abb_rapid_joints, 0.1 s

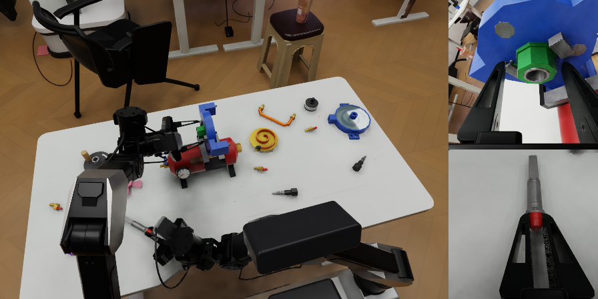R joints 71 146 -82 -40 -23 10, 259 226 24, 65 69 -32, 73 -69 -2, 12. L joints -16 125 -83 -18 -59 65, 442 45 173, 17 -97 -18, -74 0 -67, 51. Camera -51 109 805, 55 -16 -82, -27 -96 0
T_ROB_R: MoveAbsJ [71.2,145.5,-82.1,-40.0,-22.6,10.3], vmax, fine, tool0;
T_ROB_R: g_MoveTo 11.8;
T_ROB_L: MoveAbsJ [-15.7,125.5,-83.0,-18.4,-59.2,65.0], vmax, fine, tool0;
T_ROB_L: g_MoveTo 50.5;

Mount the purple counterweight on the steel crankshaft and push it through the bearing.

T_ROB_R: MoveAbsJ [71.2,145.5,-82.2,-39.9,-22.6,10.3], vmax, fine, tool0;
T_ROB_R: g_MoveTo 0.0;
T_ROB_L: MoveAbsJ [-15.0,124.9,-82.6,-17.4,-59.9,65.6], vmax, fine, tool0;
T_ROB_L: g_MoveTo 51.0;
